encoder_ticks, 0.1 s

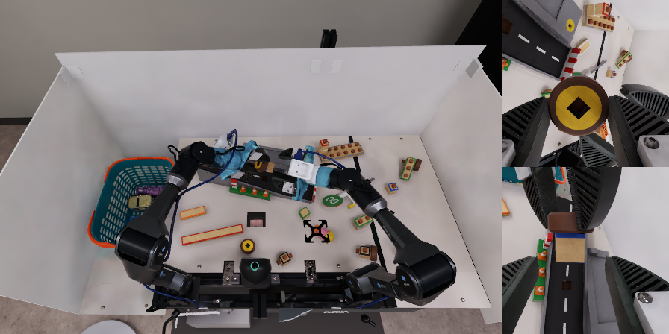R joints 21 70 -55 54 36 -98, 304 -39 253, 50 72 -49, 84 -27 47, 62. L joints -21 84 -77 -43 56 -25, 315 23 255, 31 -71 -63, 20 -60 77, 51. Camera -196 35 1006, 56 2 -83, 0 -100 -2
2285,2849,1420,2667,2453,928,62,1807,3004,1177,1561,2682,1765,51

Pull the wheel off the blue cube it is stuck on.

2285,2849,1420,2667,2453,928,61,1808,3004,1174,1556,2685,1764,11
